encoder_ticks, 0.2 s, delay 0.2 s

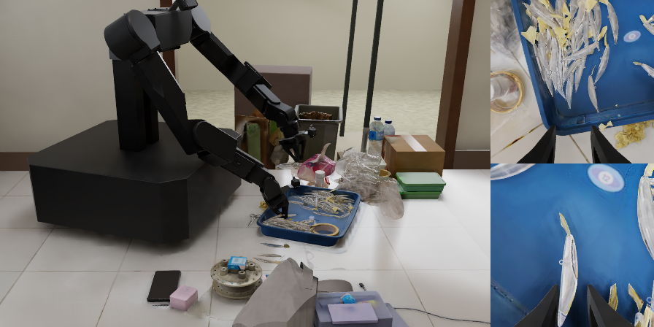R joints -29 -9 67 -30 -37 -5 27, 412 91 14, 32 31 -89, 62 -79 -5, 23. L joints 27 -42 -60 90 51 28 -54, 419 260 177, 34 -2 -94, -24 -97 -6, 28. Camera 904 -1666 876, -32 88 -34, 94 34 0
1714,1951,2810,1704,1629,1990,2357,23,2355,1568,1370,3077,2631,2365,1436,28

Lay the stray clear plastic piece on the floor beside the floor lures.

1714,1947,2810,1708,1627,1987,2359,2,2355,1568,1370,3077,2631,2365,1436,30
